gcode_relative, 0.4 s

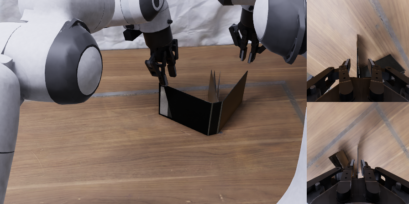R 672 -350 200, 0 0 -100, -63 -77 0, 16. L 647 -117 161, -15 -21 -96, 79 -61 1, 40. Camera -208 4 824, 75 -7 -66, -9 -100 0

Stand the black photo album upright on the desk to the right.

T1 G91 G1 X0.0 Y0.0 Z0.0 A0.0 B0.0 C0.0 S15.6
T2 G91 G1 X0.6 Y0.0 Z-0.4 A0.0 B0.0 C0.0 S40.1
